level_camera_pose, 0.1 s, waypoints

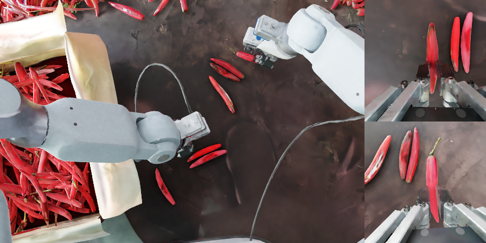R 195 1185 356, -24 97 9, 32 -1 95, 11. L 16 1186 137, 23 97 11, 42 0 -91, 9. Camera 1242, 0 99 15, 100 0 0
R549796339476597509532499595011 L504796284523597511542500409009

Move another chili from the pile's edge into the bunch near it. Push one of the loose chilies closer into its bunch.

R547796339475596509533500594006 L504796283523597510541500409006
